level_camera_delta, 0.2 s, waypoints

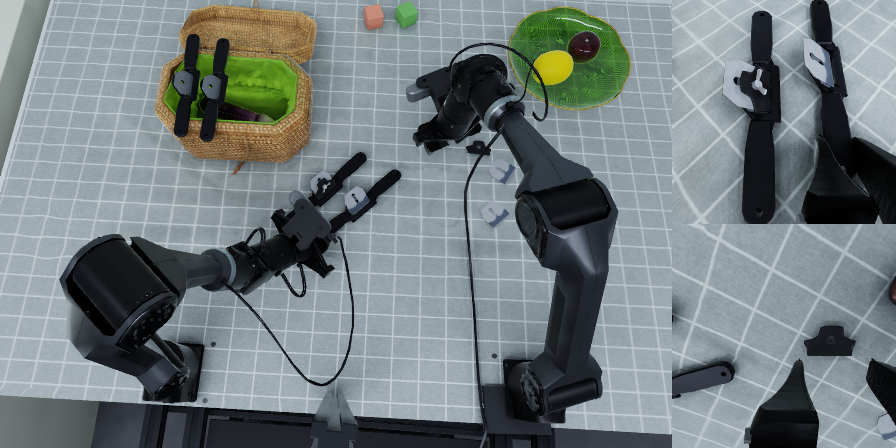R 208 840 430, -1 100 3, 91 -1 41, 56. L -19 864 254, 53 72 46, 66 0 -76, 24. Camera 878, 0 95 30, 100 0 0

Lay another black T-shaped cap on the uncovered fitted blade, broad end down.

R499527504502499502499 L500500500500500500477
